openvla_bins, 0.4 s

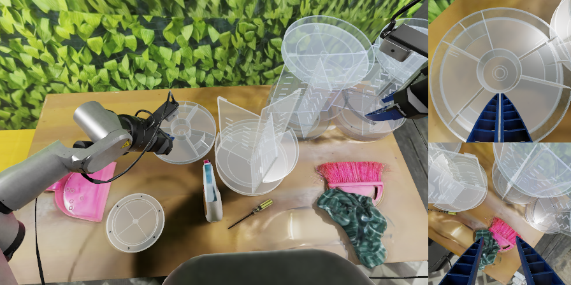R 327 -67 496, -13 18 97, 75 -62 22, 49. L -137 -12 793, 35 5 94, 74 60 -31, 2. Camera 754, 0 -46 -89

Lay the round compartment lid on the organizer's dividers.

128 128 128 128 128 128 125 130 51 56 131 117 108 0
